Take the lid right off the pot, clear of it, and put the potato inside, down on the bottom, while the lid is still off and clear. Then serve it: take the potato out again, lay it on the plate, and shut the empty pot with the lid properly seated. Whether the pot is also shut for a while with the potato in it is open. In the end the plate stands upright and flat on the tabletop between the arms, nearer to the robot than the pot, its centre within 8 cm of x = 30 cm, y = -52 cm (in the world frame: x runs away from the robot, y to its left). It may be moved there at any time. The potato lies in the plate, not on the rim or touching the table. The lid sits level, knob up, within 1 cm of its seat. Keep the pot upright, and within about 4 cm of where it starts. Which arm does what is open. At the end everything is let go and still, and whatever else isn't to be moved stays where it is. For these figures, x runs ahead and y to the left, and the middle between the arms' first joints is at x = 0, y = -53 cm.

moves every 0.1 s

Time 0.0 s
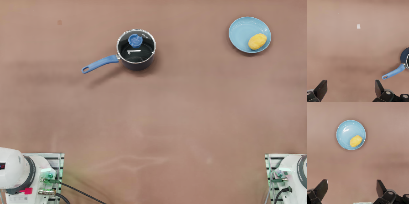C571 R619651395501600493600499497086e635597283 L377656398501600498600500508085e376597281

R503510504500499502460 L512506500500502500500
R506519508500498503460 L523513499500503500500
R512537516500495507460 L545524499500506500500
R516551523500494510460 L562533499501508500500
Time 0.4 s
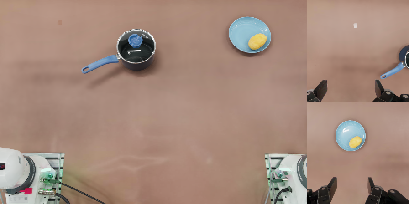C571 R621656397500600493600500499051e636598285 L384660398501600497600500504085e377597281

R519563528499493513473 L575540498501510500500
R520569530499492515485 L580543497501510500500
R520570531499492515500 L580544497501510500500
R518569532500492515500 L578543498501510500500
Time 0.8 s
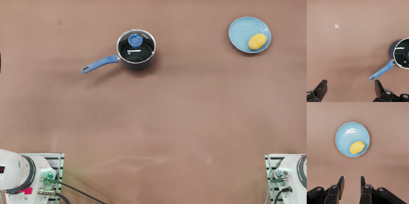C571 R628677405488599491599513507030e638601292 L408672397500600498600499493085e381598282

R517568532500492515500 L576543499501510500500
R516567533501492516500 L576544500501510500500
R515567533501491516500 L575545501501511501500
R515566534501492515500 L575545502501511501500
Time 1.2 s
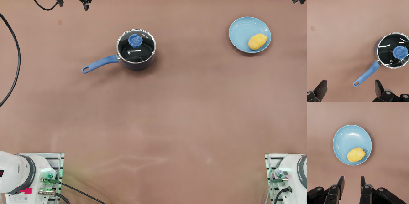C571 R635699412476596488595526515030e642607304 L432685395502600498598498481085e385600287

R514566535501492515500 L574547504502511502500
R513566537501492515500 L573548505502510502500
R510567538501492516500 L573549506502510502500
R508568538501492516500 L573550507501511501500
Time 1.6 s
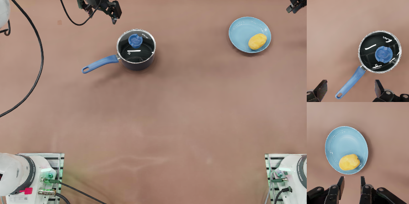C571 R640721419465592485590538523030e646618317 L454700393501600499595499470085e392604295

R503567536501492516500 L570553509501511501500
R499565533501492515500 L566556510502510501500
R493556526501495512500 L553555511502507501500
R488546520501497509500 L543553511502503501500
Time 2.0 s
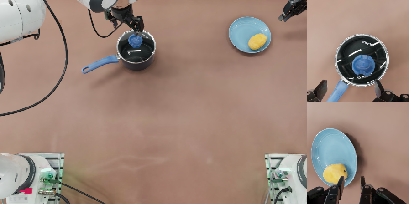C571 R642743425457588481584547528030e651633329 L472717392501600499592499460085e399612304

R484531514502499506500 L526543511
R483518511503500505500 L515533511
R486505510503500504500 L506518511
R489497508503500504500 L503506510
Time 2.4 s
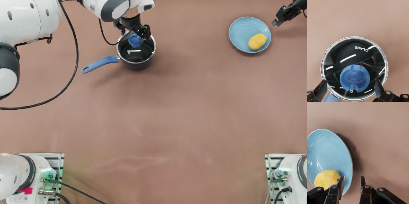C571 R640751426456587481583548529030e652639332 L476728393501600498591498460085e403617309

R492494508503500503500 L502498509
R493494508502501503500 L502496508
R494494507502501503500 L502497508
R493494507502501503500 L502498505
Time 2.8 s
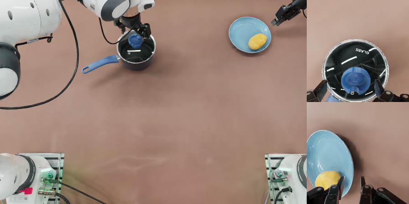C571 R639750426455587481582549529030e652639332 L476728395501600500592499460085e403618310

R495495506502500503500 L502500503
R497497504 L501502501
R499499502 L500502500
L500502500
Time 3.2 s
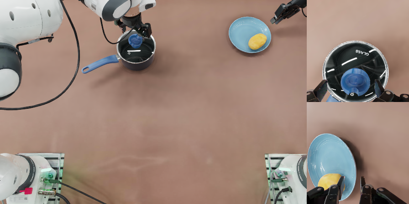C571 R638749428453587482581550530030e652639332 L477728395500600501592500460085e404618310

hold
hold
hold
hold
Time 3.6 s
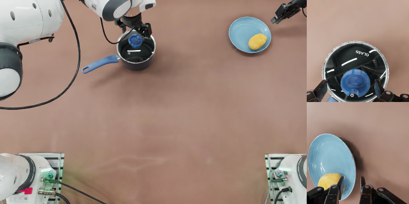C571 R638749428453586483581550530030e652639332 L477728395500600501592500460085e404618310

hold
hold
hold
hold
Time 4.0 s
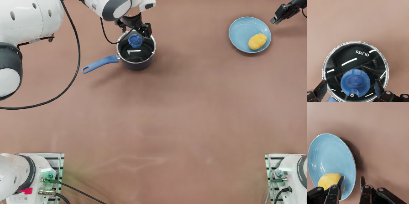C571 R638750427453586483581550530030e652640332 L477728395500600500592500460085e404618310

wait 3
R496507499 L502506498
R492516498 L505512495
R488523497 L505518495
R486529496 L505524496
R487526495 L503523498
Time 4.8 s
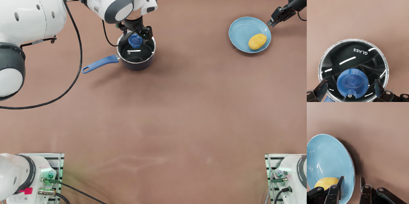C571 R635755427452586483581551530030e652642333 L478732394499600499592501460085e405620311

R489521495 L502520501
R493512496 L501514502
R496505496 L501508502
R498500497 L501504502
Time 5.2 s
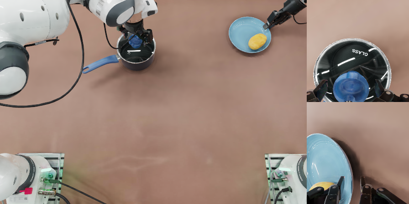C571 R633760427452586482581551530030e652644334 L478735393499600498592501460085e405621312

R498499497 L501502502
R498499497 L501502502
R498499497 L500502500
R499499496500500499470 L499502499500500499460
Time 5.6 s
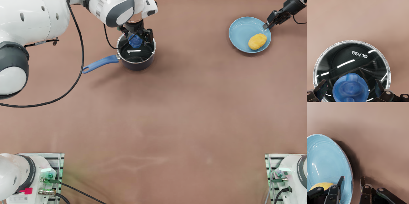C571 R633760427452586483581551530030e651644334 L479736394500600500592500460085e405621312

R499499496500500499470 L499501498500500500460
R500498496500500499471 L499500499500500500460
R501497496500500499485 L499499499500500500460
R503496497 L500499499500500500460
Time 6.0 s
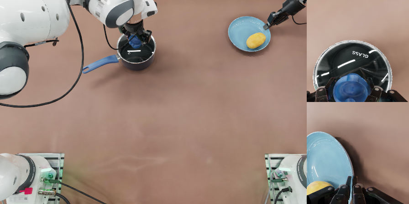C571 R632760427452586483581551530003e651643334 L478736394500600500592500460060e405621312

R503498498 L500498499500500500460
R503499498 L500498499500500500460
R501499499 L500498499
L500498499
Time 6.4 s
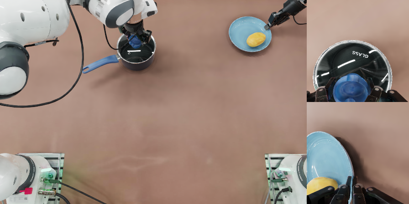C571 R633760426453587483581550530003e651642334 L478736394500600500592500460060e405621312

L500498499
L500498499
R499491500 L499494498
R499483500 L499489497
R490473492 L498479496
